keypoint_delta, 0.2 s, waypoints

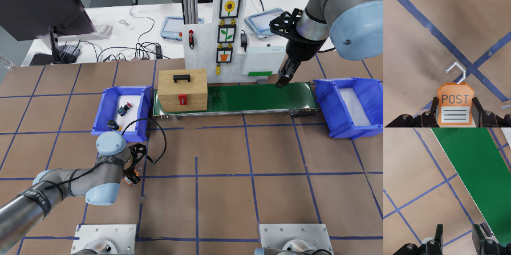R 259 464 369, 0 100 0, 49 0 87, 39. L -307 769 123, -15 98 -15, 71 0 -70, 43. Camera 814, -5 91 41, 100 6 0

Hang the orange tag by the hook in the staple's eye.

R500500500498500496502500504 L500483500492500508508500493
